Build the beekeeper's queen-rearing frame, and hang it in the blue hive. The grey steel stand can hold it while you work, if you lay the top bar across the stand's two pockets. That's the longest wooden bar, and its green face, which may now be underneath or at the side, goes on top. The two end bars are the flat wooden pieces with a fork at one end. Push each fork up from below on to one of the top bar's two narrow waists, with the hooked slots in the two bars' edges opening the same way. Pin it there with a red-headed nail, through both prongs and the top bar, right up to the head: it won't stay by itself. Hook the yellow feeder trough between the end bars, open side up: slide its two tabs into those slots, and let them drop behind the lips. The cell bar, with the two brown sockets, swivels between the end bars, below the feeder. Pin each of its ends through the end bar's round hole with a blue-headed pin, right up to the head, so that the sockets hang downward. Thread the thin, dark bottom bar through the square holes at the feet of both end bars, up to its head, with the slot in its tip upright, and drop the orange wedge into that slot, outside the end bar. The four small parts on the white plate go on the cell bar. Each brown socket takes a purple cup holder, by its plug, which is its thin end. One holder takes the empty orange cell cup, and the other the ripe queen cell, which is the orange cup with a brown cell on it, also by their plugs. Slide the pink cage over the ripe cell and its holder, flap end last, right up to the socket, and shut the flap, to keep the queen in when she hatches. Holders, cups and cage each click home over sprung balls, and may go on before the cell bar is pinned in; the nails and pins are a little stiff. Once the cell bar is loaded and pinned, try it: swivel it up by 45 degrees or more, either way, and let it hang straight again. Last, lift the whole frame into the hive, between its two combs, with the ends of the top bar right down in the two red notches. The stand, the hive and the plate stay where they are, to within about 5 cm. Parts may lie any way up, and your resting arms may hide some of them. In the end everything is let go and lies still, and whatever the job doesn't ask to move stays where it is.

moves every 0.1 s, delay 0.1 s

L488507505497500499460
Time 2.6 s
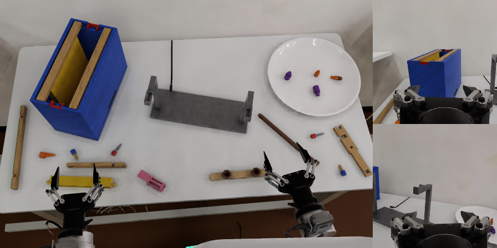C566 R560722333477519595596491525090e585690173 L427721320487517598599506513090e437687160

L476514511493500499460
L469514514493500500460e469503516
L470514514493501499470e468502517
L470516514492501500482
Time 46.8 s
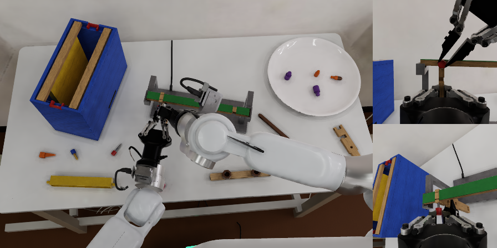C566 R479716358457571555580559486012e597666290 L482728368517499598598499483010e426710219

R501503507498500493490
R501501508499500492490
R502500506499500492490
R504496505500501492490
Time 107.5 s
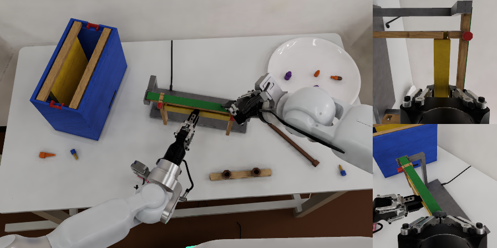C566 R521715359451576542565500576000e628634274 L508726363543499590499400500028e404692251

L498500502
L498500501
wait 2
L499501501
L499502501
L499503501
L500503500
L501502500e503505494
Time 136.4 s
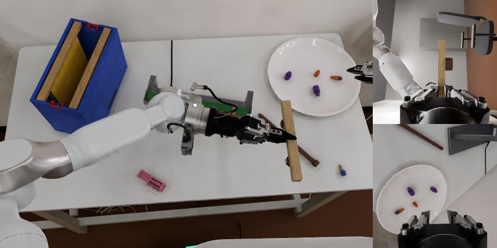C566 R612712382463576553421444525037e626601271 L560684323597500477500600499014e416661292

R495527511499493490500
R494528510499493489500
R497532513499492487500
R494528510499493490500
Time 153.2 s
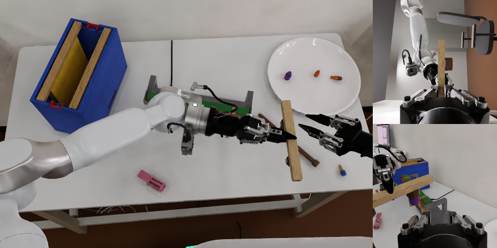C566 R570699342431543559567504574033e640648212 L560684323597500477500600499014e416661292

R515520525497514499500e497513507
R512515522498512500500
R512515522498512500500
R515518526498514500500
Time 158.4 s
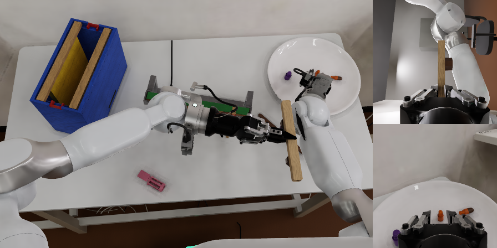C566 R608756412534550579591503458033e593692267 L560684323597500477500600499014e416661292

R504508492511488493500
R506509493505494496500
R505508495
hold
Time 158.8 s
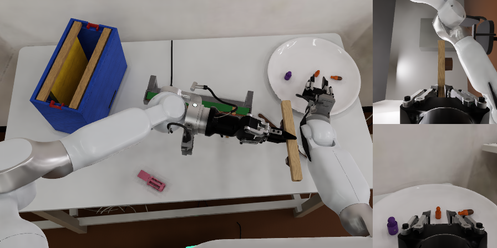C566 R609759410527538588595502470033e596694262 L560684323597500477500600499014e416661292

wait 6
R502509503
R503516506500501500500
R502517506
R498512508
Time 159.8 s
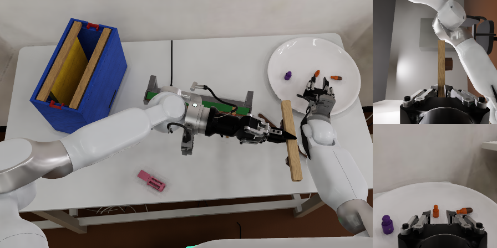C566 R611762411528538588595501469033e594693264 L560684323597500477500600499014e416661292

R499509508
R500508507499501500500
R499507506
R499504507
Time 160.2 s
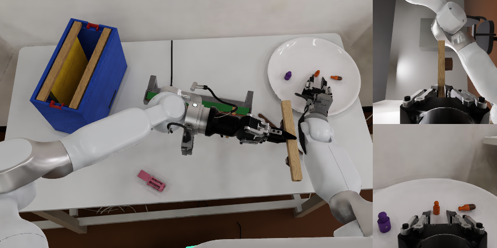C566 R611766414528539588595501469033e590692269 L560684323597500477500600499014e416661292

R500503506
R501503507
R500503506
R499501504
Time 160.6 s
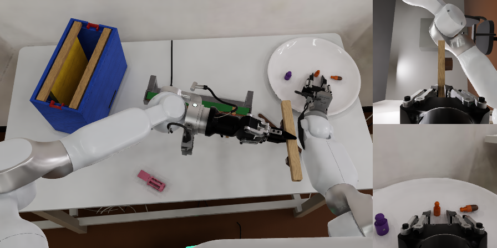C566 R612767416529539588595501469033e587691273 L560684323597500477500600499014e416661292

R498500502
R498500501
R498501500
R498501500
R498501500
hold
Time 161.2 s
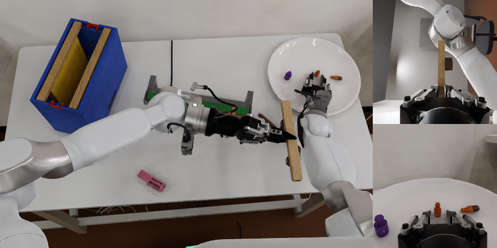C566 R612767417529539588595501468033e586690275 L560684323597500477500600499014e416661292

hold
hold
R500500500500500500467
R500500500500500500467
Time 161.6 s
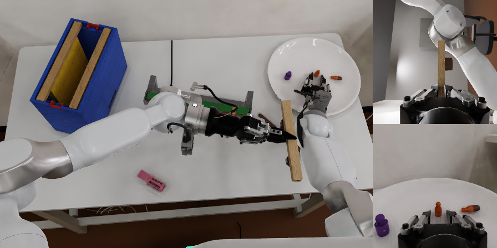C566 R612767417529539588595501469028e586690275 L560684323597500477500600499014e416661292

R500500500500500500478
R500500500500500500488
R500500500500500500488
R500500500500500500488
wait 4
R500484499
R500468498501499500490
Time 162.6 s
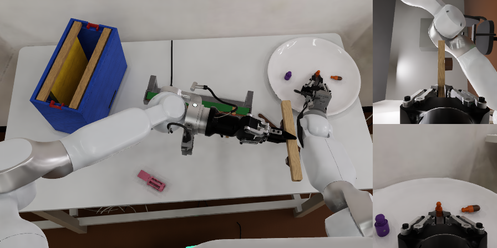C566 R611767417528540587595501469013e587691273 L560684323597500477500600499014e416661292

R503457483507494500490
R508458466511490500490
R512465452511488500490
R512465449512487500490
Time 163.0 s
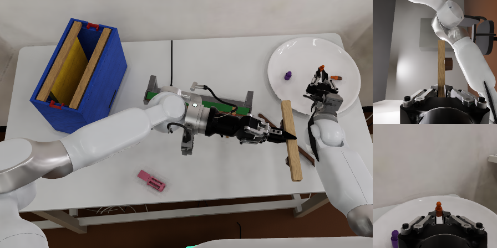C566 R609750410518529594598506480013e601692257 L560684323597500477500600499014e416661292

R510464450513487500490
R510466450512487499490
R508467450511487499490
R507467450511487499490e523482455
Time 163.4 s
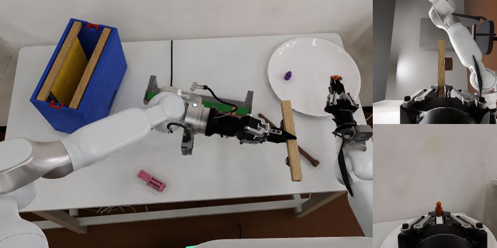C566 R611733392498510600600510501013e617687236 L560684323597500477500600499014e416661292

R502476456508488499490e516485463
R499484462504490499490
R494486466504490498490
R497489477503493498490
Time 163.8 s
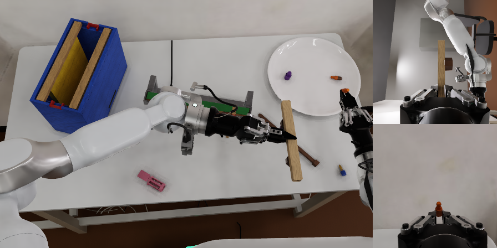C566 R610723375480498598598508520013e624681223 L560684323597500477500600499014e416661292

R495495477501493498490e503495482
R488491472502491497490e502494478
R487491468501490497490
R490496477500493498490
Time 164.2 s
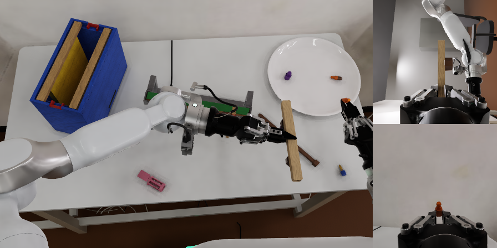C566 R606719365468495595595504532013e626677216 L560684323597500477500600499014e416661292

R490496479500493497490e502494485
R482496474500490496490e500495482
R481497470499490496490
R487500479499493498490
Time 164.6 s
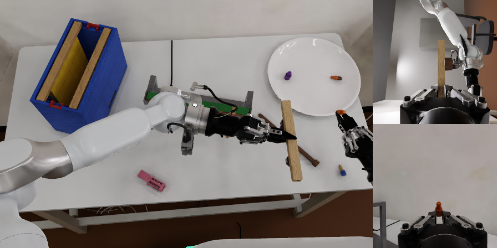C566 R600717355456496590590500544013e628674211 L560684323597500477500600499014e416661292

R484500481498493496490e501494488
R478499478497492495490e501493485
R473498475497490495490
R482501482498493497490
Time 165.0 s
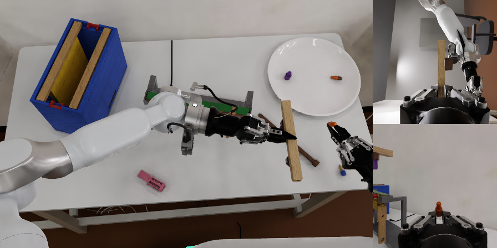C566 R592717346446502584584496555013e630670206 L560684323597500477500600499014e416661292

R480496487496494496490
R472493487494494495490e507482491
R466489485494492494490e509478492
R478492490496495496490
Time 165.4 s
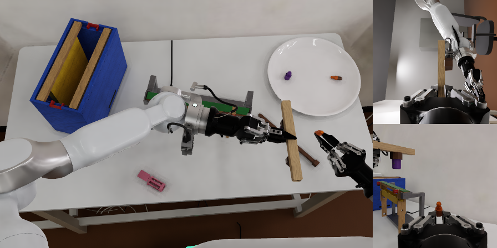C566 R582716340438511578578495562013e633663203 L560684323597500477500600499014e416661292

R477491494494496496490
R471489495492496495490
R465483494493494495490
R475488495495496496490
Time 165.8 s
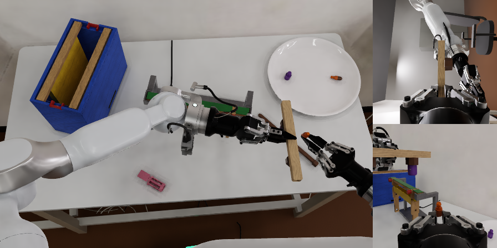C566 R572712337435522573574496567013e636655203 L560684323597500477500600499014e416661292

R480490497495497497490
R481492497495498497490
R482490498496497497490
R485493498496498498490
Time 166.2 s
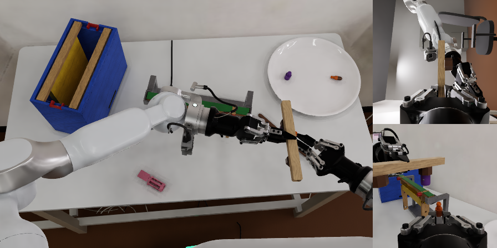C566 R564709335434530568571497570013e639649205 L560684323597500477500600499014e416661292

R489494499498498498490e502496503
R490495499498498499490
R492495500
R492494500499499499490
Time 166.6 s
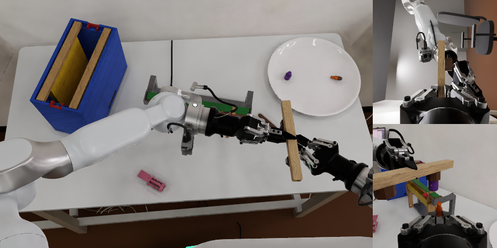C566 R559707335433535565569499572013e640647207 L560684323597500477500600499014e416661292

R493495500498499498490
R493495500
R495497500
R497499499
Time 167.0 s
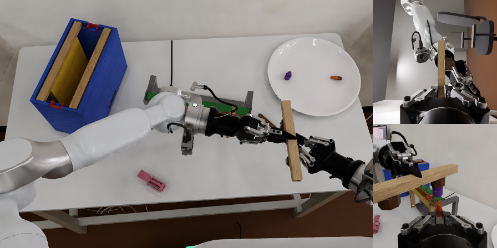C566 R557706335433537564569499573013e640646208 L560684323597500477500600499014e416661292

hold
hold
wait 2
R499496501500500501490
R498492501502500502490
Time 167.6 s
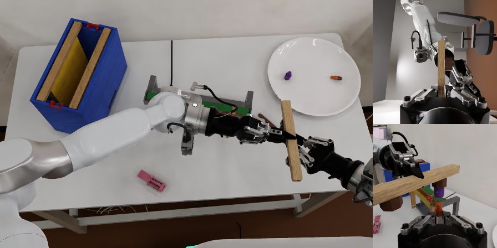C566 R556705334433537564569499573013e640646208 L560684323597500477500600499014e416661292

R498492500
R499495499
R500497500
R500499500
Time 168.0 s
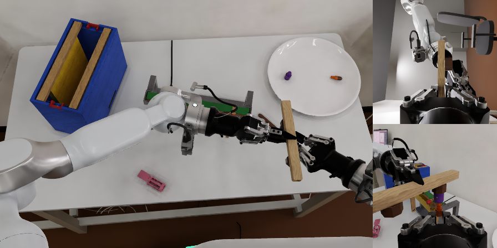C566 R556703335432535565569498573013e640646208 L560684323597500477500600499014e416661292

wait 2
R499500499500500501490
R499499499499500502490
R499496499
R501496500
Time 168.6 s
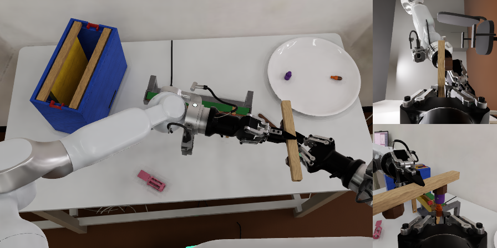C566 R556702335432534565569500573013e640646207 L560684323597500477500600499014e416661292

R500494500
R499493500
R498493501
R498494501
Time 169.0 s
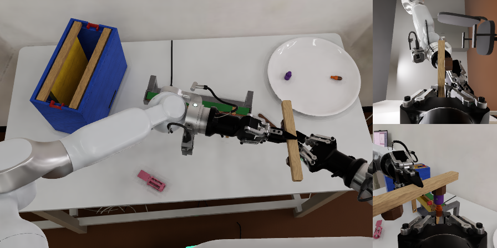C566 R556701334432535564569500573013e640646207 L560684322597499477501600499014e416661292

R498494502 L500502501
R498496502
R499497501
R499496501
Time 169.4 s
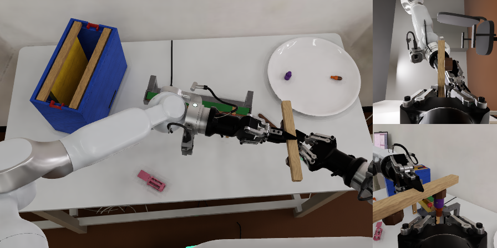C566 R556700335432535564569500573013e640646207 L560684322597500477500600499014e416661292

R498495501
R498496501
R499496501
R499496501
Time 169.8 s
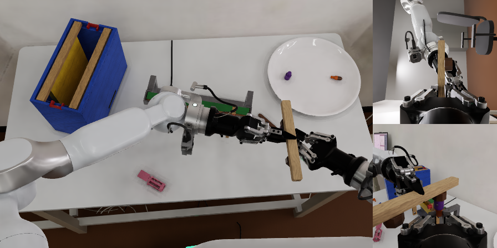C566 R555699335432534565569500573013e640646207 L560684323597500477500600499014e416661292

R499496500
R499495500
R499495501
R498495501
